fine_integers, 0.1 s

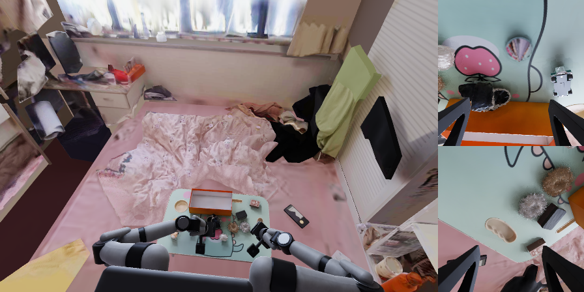R 343 -208 133, 39 16 -91, 53 77 37, 60. L 359 67 94, 32 -1 -95, -1 100 -2, 76. Camera -122 -30 1197, 71 4 -71, 7 -100 2
34336,-20773,13298,8893,26429,4086,6022,35937,6666,9382,-163,28203,-233,7639

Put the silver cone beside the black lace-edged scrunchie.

34545,-20985,13409,9007,26502,4096,6166,36178,7328,13058,-125,28102,33,8499
